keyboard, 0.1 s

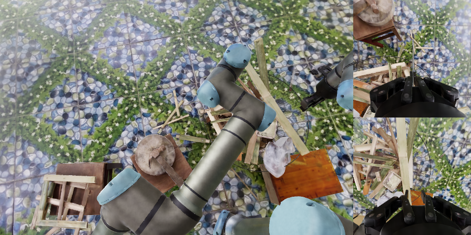R 538 720 246, 7 98 -17, 93 0 38, 42. L 174 784 314, -2 100 -1, -17 0 98, 5. Camera 1180, 0 96 27, 100 0 0

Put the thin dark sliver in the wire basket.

R> x1 L> d22 f4 s16 j2 x5
